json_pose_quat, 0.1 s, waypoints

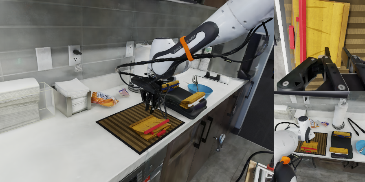R 571 -58 93, 3 0 -100, 99 -11 3, 27. Camera 181 638 538, 52 -75 -41, -79 -60 11
{"arm": {"position": [0.571, -0.058, 0.093], "rotation": [0.009, 0.745, 0.667, 0.010], "gripper": 0.027}}

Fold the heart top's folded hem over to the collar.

{"arm": {"position": [0.612, -0.062, 0.077], "rotation": [-0.002, 0.748, 0.664, -0.001]}}
